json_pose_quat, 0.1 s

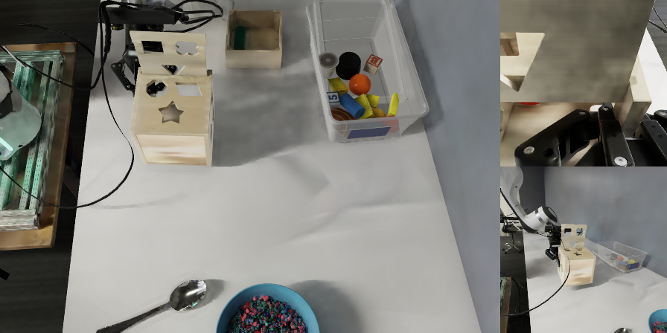R 358 -96 114, -8 -82 -57, -100 7 3, 11. Camera 530 -640 884, 3 46 -89, 100 -7 0
{"arm": {"position": [0.358, -0.096, 0.114], "rotation": [0.350, 0.609, -0.643, 0.306], "gripper": 0.011}}

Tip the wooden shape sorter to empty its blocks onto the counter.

{"arm": {"position": [0.371, -0.091, 0.114], "rotation": [0.396, 0.576, -0.610, 0.373], "gripper": 0.000}}
